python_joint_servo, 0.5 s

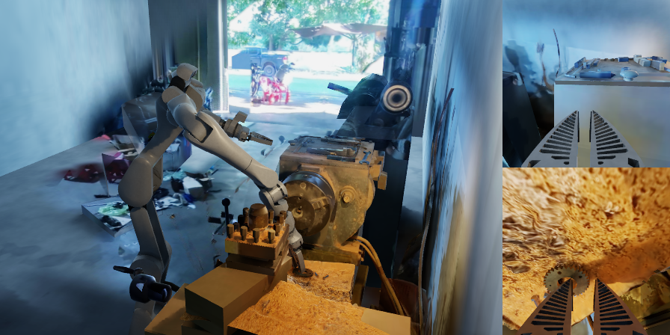R joints 67 -73 -156 -98 -105 28 -11, 507 -409 -22, 30 14 -94, -58 82 -6, 38. L joints 167 57 -47 -168 -41 -13 49, 362 254 267, 94 -2 -33, -2 -100 -1, 20. Base. Camera 455 -1864 905, -8 94 -34, 100 9 0
right.servo_j([1.176, -1.271, -2.722, -1.713, -1.831, 0.494, -0.191])
right.gripper.move(0.038)
left.servo_j([2.921, 0.995, -0.819, -2.935, -0.707, -0.225, 0.851])
left.gripper.move(0.020)
base.move(0.000, 0.000, 0.000)

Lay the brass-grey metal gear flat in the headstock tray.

right.servo_j([1.162, -1.263, -2.716, -1.704, -1.826, 0.486, -0.190])
base.move(0.000, 0.000, -0.001)
